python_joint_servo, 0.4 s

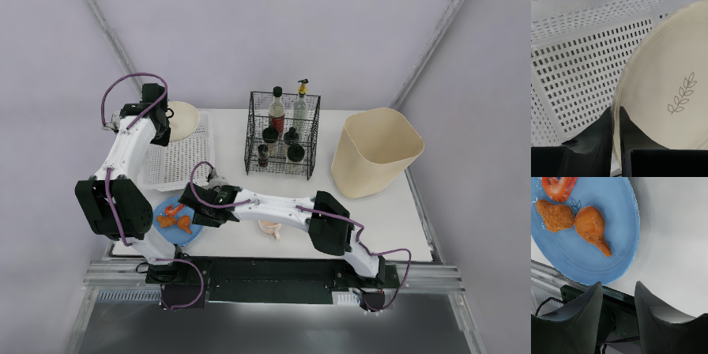R joints 74 128 111 -41 11 74, 150 230 100, 33 44 -83, 3 -89 -46, 29. L joints 3 96 90 -58 -31 -81, 394 385 209, 36 54 -76, 92 -8 38, 4. Camera -123 10 837, 51 2 -86, 2 -100 -1
right.servo_j([1.297, 2.239, 1.937, -0.721, 0.187, 1.296])
right.gripper.move(0.029)
left.servo_j([0.050, 1.669, 1.574, -1.005, -0.540, -1.421])
left.gripper.move(0.004)

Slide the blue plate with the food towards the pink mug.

right.servo_j([1.299, 2.270, 1.918, -0.723, 0.219, 1.353])
right.gripper.move(0.028)
left.gripper.move(0.000)
